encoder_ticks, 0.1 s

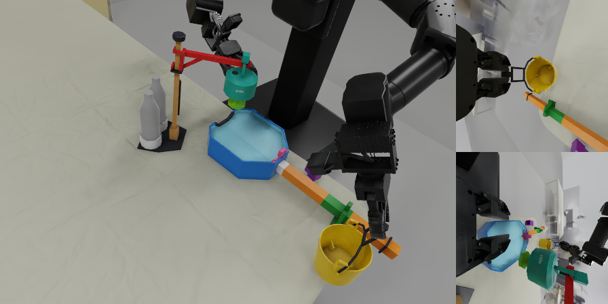R joints -19 -54 61 -128 -25 18 25, 230 61 198, 0 90 -44, 100 0 0, 40. L joints -82 69 -96 -74 -25 33 -85, 410 673 252, -19 49 -85, -93 -37 -1, 16. Camera 989 687 865, -52 -46 -72, -75 65 13
1830,1436,2747,587,1762,2252,2331,40,1119,2838,953,1210,1765,2424,1081,16

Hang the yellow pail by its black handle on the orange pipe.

1830,1436,2747,587,1762,2252,2331,40,1125,2885,939,1190,1740,2374,1120,0
